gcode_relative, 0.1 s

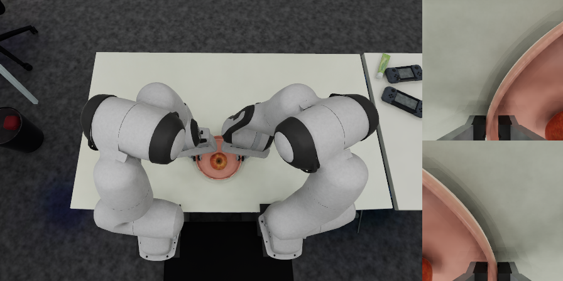R 252 -93 21, -46 23 -86, -10 -97 -21, 8. L 254 99 21, -46 -23 -86, 10 -97 20, 11. Camera -39 51 1126, 32 -1 -95, -1 -100 1

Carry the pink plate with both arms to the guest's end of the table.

T1 G91 G1 X-0.1 Y5.4 Z11.0 A0.0 B0.0 C0.0 S0.0
T2 G91 G1 X0.0 Y5.4 Z11.3 A0.0 B0.0 C0.0 S0.0
